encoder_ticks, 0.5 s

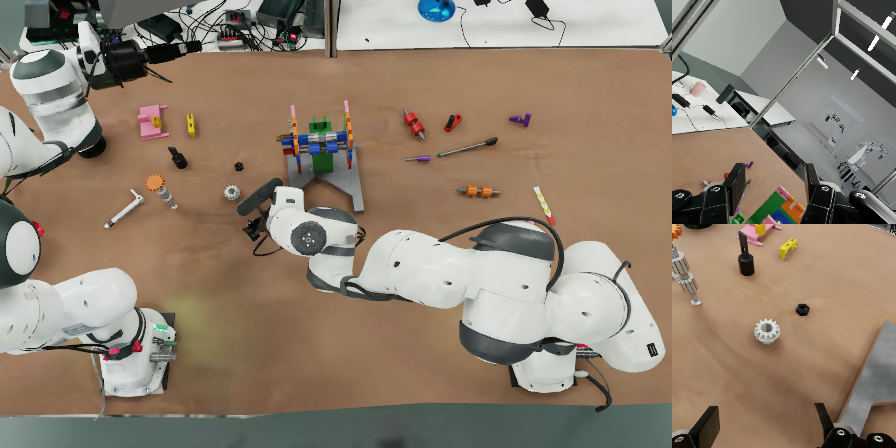R joints -76 -44 141 -105 -6 174 46, 299 198 134, 52 42 -74, 67 -74 4, 79. L joints 20 -15 -19 -135 -99 99 79, 526 294 490, 28 -96 0, -72 -21 67, 48. Camera -177 3 1172, 39 0 -92, -1 -100 0
1188,1548,3651,854,1977,4023,2567,79,2279,1882,1836,513,919,3173,2951,48

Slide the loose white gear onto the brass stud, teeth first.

1048,1430,3741,1054,2006,4023,2525,79,2279,1882,1836,513,919,3173,2951,48
